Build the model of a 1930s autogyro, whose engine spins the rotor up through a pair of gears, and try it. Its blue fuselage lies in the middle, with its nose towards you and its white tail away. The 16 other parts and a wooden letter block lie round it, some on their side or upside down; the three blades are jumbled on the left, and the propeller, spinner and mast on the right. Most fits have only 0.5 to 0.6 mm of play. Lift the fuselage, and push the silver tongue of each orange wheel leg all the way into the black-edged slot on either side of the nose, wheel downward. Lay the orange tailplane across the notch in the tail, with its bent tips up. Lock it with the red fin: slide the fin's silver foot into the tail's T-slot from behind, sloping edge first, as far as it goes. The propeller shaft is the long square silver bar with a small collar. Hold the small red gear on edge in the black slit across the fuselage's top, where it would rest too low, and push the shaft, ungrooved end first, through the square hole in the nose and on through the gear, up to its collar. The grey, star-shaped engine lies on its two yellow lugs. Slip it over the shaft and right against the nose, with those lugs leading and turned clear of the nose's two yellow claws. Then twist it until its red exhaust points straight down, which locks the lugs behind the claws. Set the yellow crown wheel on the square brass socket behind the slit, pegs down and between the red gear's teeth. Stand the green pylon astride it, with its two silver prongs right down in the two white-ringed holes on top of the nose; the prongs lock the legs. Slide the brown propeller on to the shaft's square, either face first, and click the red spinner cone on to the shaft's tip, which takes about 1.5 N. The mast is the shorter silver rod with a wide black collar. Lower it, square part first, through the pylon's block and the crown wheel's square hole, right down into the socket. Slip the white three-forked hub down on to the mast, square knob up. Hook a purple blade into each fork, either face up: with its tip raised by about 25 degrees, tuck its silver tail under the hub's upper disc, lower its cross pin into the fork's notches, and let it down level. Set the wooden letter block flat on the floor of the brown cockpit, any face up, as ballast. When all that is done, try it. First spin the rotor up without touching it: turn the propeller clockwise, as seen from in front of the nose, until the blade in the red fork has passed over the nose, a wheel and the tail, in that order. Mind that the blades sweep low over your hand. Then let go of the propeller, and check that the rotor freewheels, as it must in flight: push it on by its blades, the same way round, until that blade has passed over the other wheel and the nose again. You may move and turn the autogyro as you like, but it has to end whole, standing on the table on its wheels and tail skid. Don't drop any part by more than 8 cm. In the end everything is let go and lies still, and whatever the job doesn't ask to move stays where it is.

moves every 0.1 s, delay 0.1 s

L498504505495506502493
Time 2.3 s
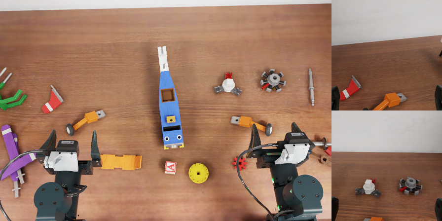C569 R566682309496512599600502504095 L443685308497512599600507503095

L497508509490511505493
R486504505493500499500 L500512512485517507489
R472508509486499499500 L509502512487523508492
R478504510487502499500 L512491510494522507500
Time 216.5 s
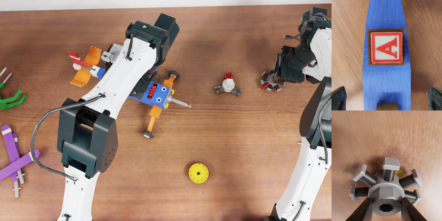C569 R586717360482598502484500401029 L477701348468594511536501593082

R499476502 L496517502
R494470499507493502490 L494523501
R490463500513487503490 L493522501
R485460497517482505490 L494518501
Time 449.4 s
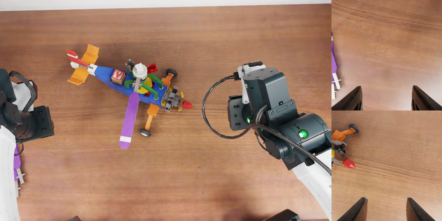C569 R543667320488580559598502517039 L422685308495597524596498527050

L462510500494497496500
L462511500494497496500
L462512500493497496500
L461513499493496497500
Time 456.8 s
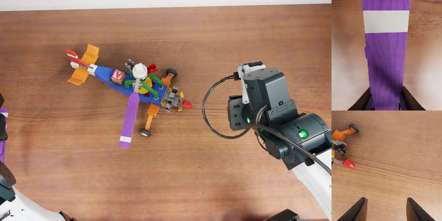C569 R543667320488580559598502517039 L383713310500600499600500505026

L491489521502532502490
L491490521502531502490
L491492521502531502490
L491495521502531502490
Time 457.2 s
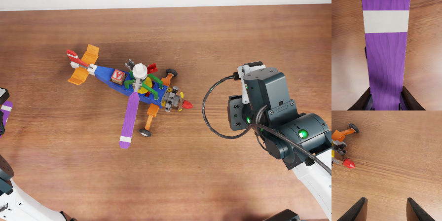C569 R543667320488580559598502517039 L381712315500600500597500477026

L491498521501532502490
L492500520501532502490
L492503520501532502490
L491504520502532502490
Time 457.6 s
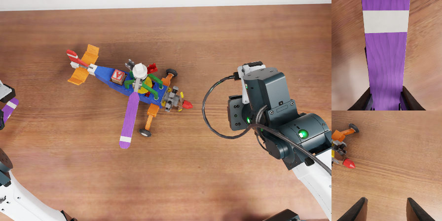C569 R543667320488580559598502517039 L380715321500600500586500448026

L490507521502531502490
L490510521502531502490
L491512520502528502490
L492511518502524503490
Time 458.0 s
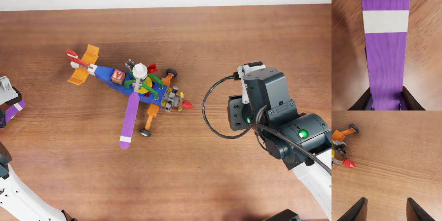C569 R543667320488580559598502517039 L378721324501600499569498428026

L492508516503520503490
L493501513503514503490
L494500511502510502490
L495502509502507502490
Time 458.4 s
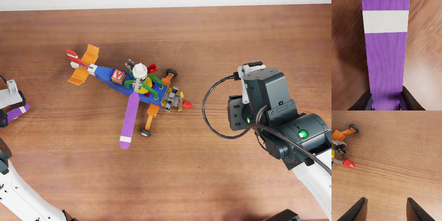C569 R543667320488580559598502517039 L377724326501600500559499419026

L495503510502505502490
L496503508502504502490
L497505506501504501490
L498507505500504501490
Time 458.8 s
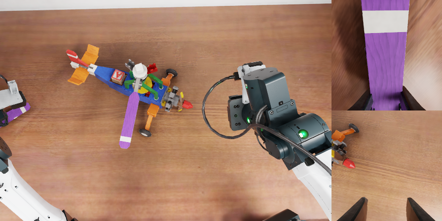C569 R543667320488580559598502517039 L376726328499600502557502418026

L500507503500503500490
L500504503500503500490
L501501502500503500490
L501500502500503500490
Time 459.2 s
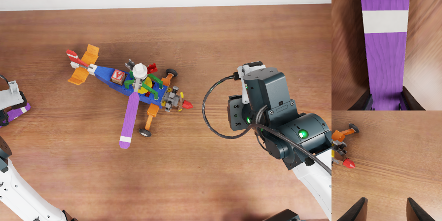C569 R543667320488580559598502517039 L376728328500600502557502418026

L501500502500503500490
L501500502500503500490
L501500502
L500500502
hold
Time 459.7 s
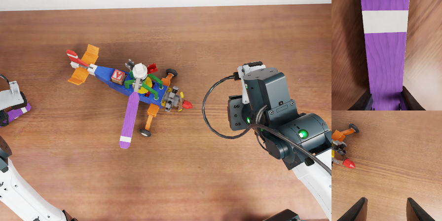C569 R543667320488580559598502517039 L376728328500600502555502417026

hold
L499498502
L499498502
L499498502
L499498502
L499498502
L499498502
L498498502
L498498501
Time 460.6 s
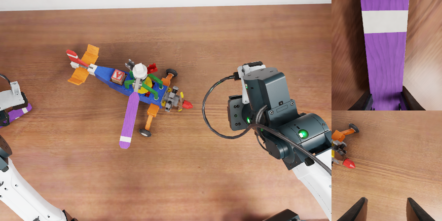C569 R543667320488580559598502517039 L376728328500600502555501416025

hold
hold
hold
L500500500500500500526
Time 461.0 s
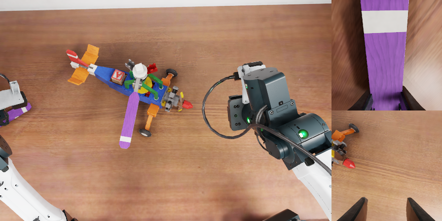C569 R543667320488580559598502517039 L376728329499600502555502416025

L500500500500500500525
L500500500500500500520
hold
hold
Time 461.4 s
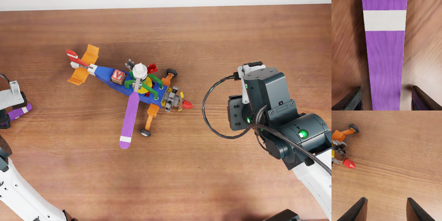C569 R543667320488580559598502517039 L376728329499600502555502416049

hold
L500493500
L500486500
L500474500
L500465500
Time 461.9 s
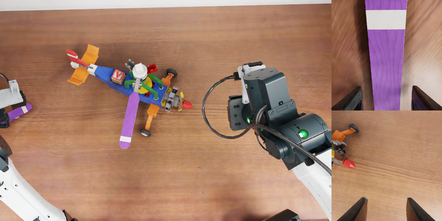C569 R543667320488580559598502517039 L376726328500600501555500416049

R485498505499495500491 L499467502501494502500
R471497511499491499491 L498472505501489504500
R462493515500488500495 L499476504501485505500
R457491514501485500490 L500480503500483506500
